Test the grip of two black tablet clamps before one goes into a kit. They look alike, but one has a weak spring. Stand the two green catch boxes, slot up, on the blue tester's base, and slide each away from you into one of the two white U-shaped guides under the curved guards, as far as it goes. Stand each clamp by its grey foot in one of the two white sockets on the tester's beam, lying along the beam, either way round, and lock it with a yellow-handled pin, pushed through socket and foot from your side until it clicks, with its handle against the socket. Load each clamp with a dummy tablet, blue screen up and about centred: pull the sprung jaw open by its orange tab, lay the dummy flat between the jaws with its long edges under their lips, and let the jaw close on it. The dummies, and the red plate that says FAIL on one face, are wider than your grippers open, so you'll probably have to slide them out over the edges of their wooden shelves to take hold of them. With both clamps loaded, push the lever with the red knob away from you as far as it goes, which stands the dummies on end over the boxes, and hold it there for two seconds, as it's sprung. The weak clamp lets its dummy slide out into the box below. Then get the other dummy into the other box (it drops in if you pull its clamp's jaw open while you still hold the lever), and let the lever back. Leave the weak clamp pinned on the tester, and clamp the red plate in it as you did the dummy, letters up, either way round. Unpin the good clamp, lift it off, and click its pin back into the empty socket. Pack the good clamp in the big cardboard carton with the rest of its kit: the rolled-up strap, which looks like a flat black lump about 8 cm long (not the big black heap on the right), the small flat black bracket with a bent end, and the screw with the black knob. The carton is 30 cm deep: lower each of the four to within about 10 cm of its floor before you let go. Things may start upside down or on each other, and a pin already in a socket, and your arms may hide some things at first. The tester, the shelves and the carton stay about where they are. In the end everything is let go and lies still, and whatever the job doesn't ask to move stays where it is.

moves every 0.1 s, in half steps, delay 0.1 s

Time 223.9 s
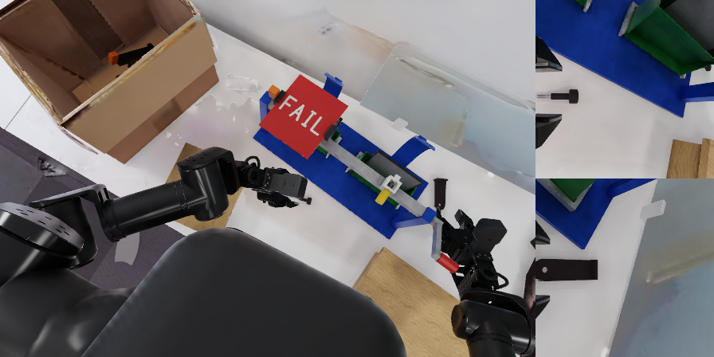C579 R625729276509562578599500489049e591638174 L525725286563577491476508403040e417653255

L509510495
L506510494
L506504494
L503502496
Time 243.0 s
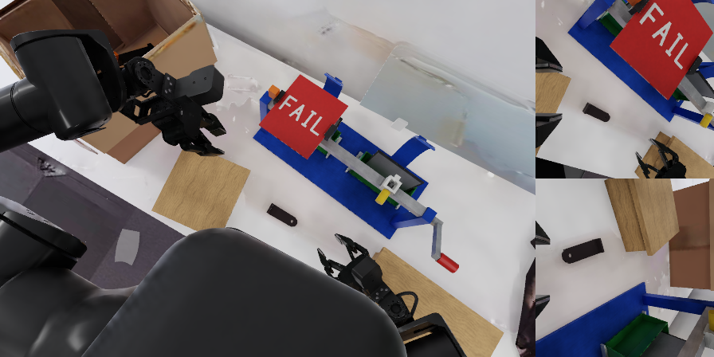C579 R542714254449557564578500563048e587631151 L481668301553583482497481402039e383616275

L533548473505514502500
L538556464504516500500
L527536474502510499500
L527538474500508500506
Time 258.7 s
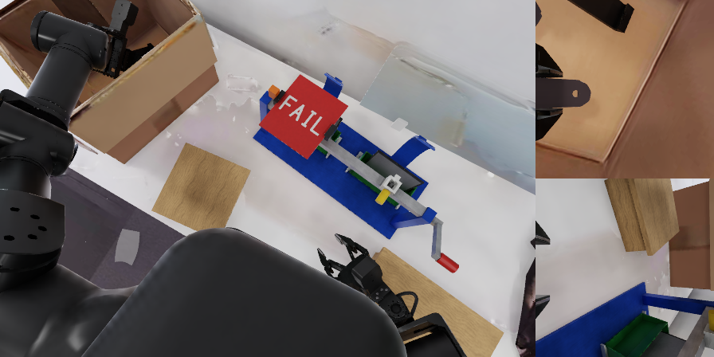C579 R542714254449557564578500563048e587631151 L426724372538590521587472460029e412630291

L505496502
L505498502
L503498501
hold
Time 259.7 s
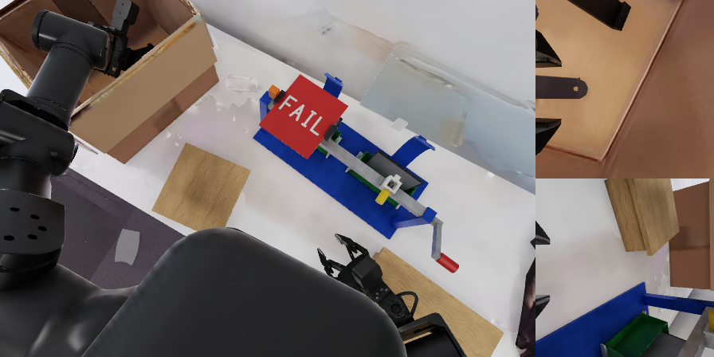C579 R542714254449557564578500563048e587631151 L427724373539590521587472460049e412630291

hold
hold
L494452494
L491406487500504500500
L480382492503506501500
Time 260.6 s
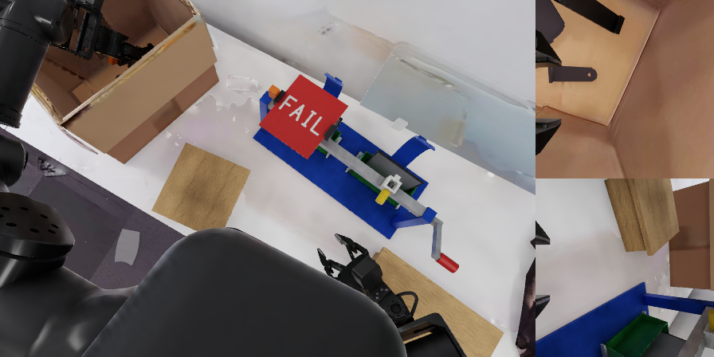C579 R542714254449557564578500563048e587631151 L425695368540590519585471457049e395623284

L485386490500506500500
L485384490
L485384488503504501500
L486384487503506501500
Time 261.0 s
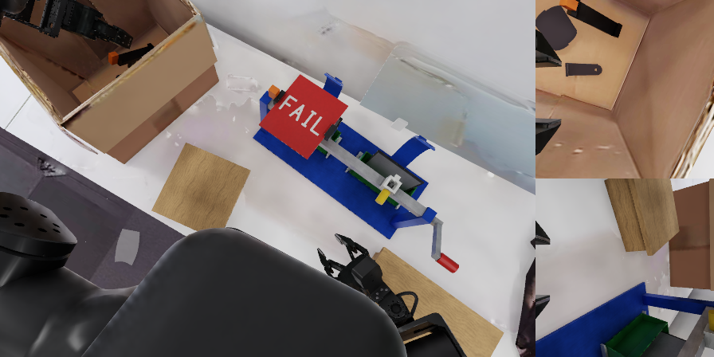C579 R542714254449557564578500563048e587631151 L422671365541590517584470455049e388613284

L485384488
L482434496
L488482502
L498506496
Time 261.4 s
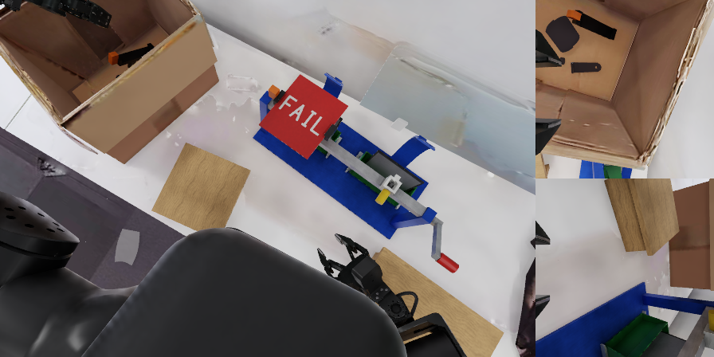C579 R542714254449557564578500563048e587631151 L420653363541590517583471452049e382601284

hold
hold
hold
hold
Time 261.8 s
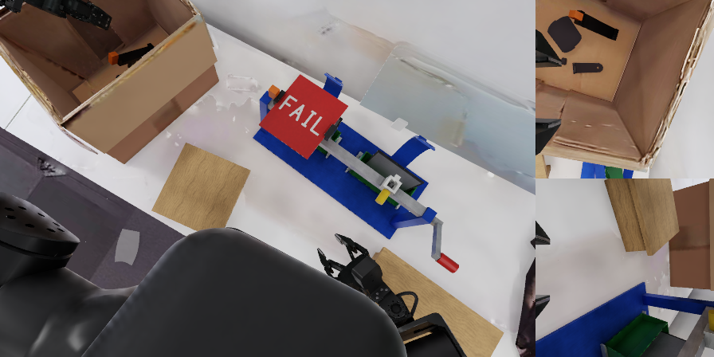C579 R542714254449557564578500563048e587631151 L420654363540590517583471452049e382601284

hold
hold
hold
hold
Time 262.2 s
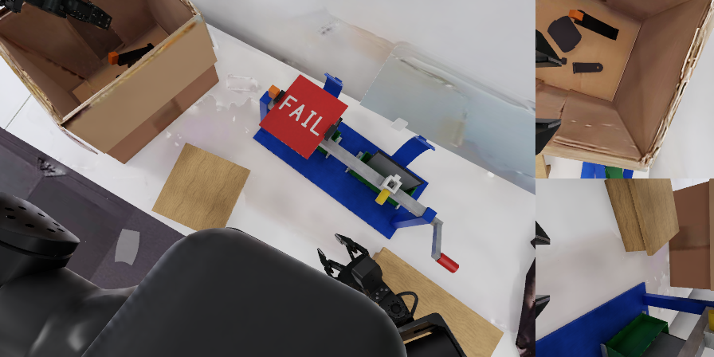C579 R542714254449557564578500563048e587631151 L420654363541590517583471452049e382601284

hold
hold
hold
hold
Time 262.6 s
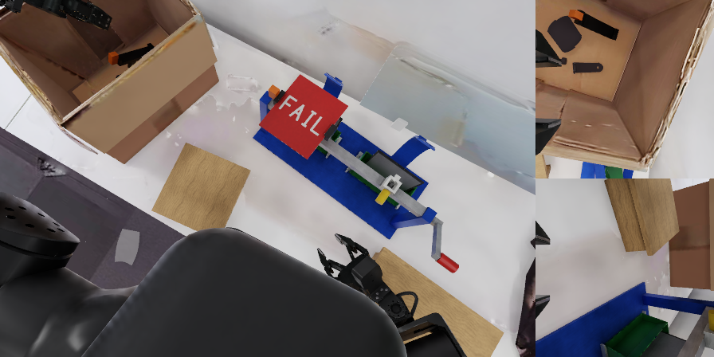C579 R542714254449557564578500563048e587631151 L420654363541590517583471453049e382601284

hold
hold
hold
hold
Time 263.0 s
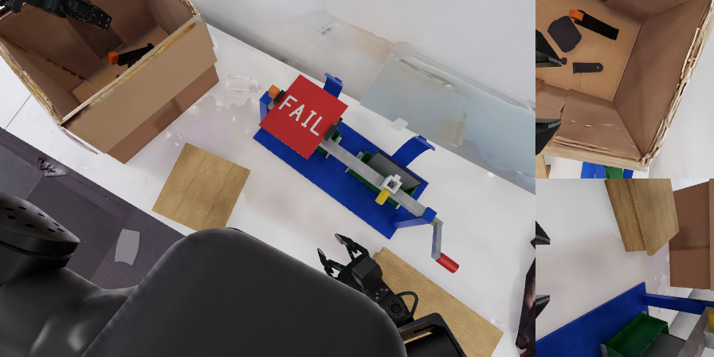C579 R542714254449557564578500563048e587631151 L420654363541590517583471453049e382601284

done
